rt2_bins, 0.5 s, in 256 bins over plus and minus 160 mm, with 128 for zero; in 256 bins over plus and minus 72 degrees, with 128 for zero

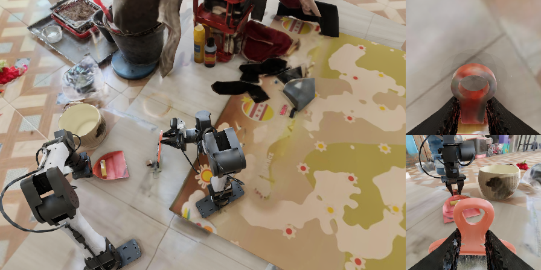R 300 -137 139, 46 88 -12, 88 -47 -9, 28. L 372 197 26, -3 -3 -100, 99 -13 -3, 31. Camera -185 -43 1027, 42 -24 -88, -50 -87 0

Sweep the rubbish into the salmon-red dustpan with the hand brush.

0 128 128 127 128 129 127 255 128 128 128 128 128 128 255
